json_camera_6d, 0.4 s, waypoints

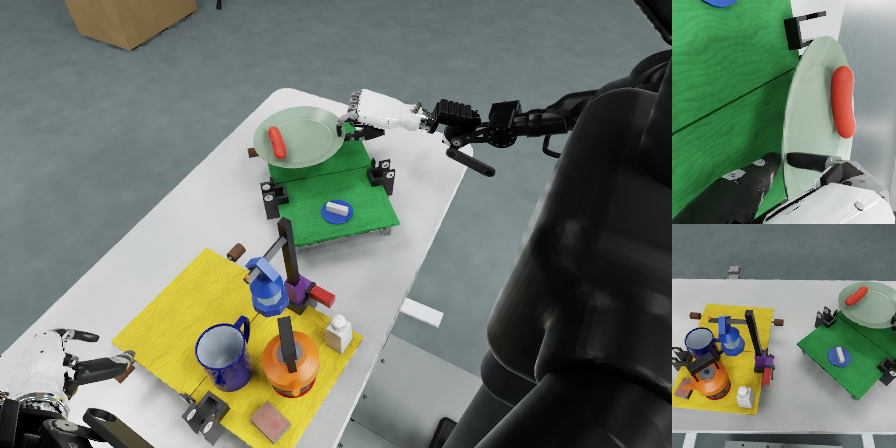R 8 -187 958, -80 46 39, -60 -55 -58, 3, tips -17 127 195, -18 154 213, -29 117 165, -49 121 160, -70 124 156. L -278 152 548, 30 -5 95, -92 -29 27, 47, tips 19 97 206, 20 173 209, 30 114 157, 51 119 153, 72 124 149. Camera 697, 0 -64 -77
{"right": {"position": [0.008, -0.187, 0.958], "rotation": [0.052, 0.699, -0.714, -0.599, -0.550, -0.582], "gripper": 0.003, "thumb": [-0.017, 0.127, 0.195], "index": [-0.018, 0.154, 0.213], "middle": [-0.029, 0.117, 0.165], "ring": [-0.049, 0.121, 0.160], "little": [-0.070, 0.124, 0.156]}, "left": {"position": [-0.278, 0.152, 0.548], "rotation": [-0.261, 0.956, 0.136, -0.919, -0.289, 0.268], "gripper": 0.047, "thumb": [0.019, 0.097, 0.206], "index": [0.020, 0.173, 0.209], "middle": [0.030, 0.114, 0.157], "ring": [0.051, 0.119, 0.153], "little": [0.072, 0.124, 0.149]}}

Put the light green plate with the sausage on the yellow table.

{"right": {"position": [-0.056, -0.095, 0.861], "rotation": [0.243, 0.676, -0.696, -0.591, -0.465, -0.659], "gripper": 0.000, "thumb": [-0.017, 0.127, 0.196], "index": [-0.018, 0.154, 0.213], "middle": [-0.029, 0.117, 0.165], "ring": [-0.049, 0.121, 0.160], "little": [-0.070, 0.124, 0.156]}, "left": {"position": [-0.278, 0.152, 0.548], "rotation": [-0.261, 0.956, 0.136, -0.919, -0.289, 0.268], "gripper": 0.054, "thumb": [0.019, 0.097, 0.206], "index": [0.020, 0.173, 0.209], "middle": [0.030, 0.114, 0.157], "ring": [0.051, 0.119, 0.153], "little": [0.072, 0.124, 0.149]}}
